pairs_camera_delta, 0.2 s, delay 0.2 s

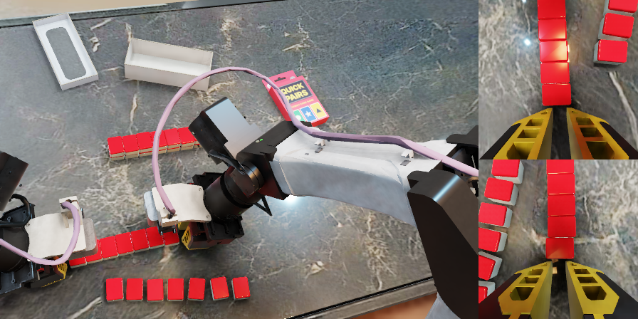R -76 106 710, -57 51 64, -29 -86 43, 15. L -250 138 658, 30 34 89, 27 87 -42, 15. Camera 693, 16 -46 -87

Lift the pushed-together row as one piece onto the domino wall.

R: position x=+0 y=-1 z=-2 rotation rx=+0.2 ry=-0.1 rz=+0.4 grip=+39 | L: position x=+1 y=-2 z=+0 rotation rx=+0.3 ry=+0.0 rz=-0.1 grip=+3
